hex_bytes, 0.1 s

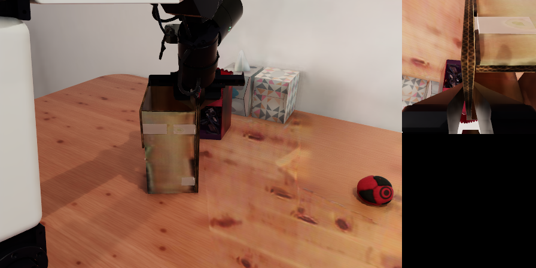R -9 241 568, -3 85 53, -100 -1 -4, 8. Camera 394, 0 47 88, 100 0 0

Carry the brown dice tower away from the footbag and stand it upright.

7C47F378E821813804FFF
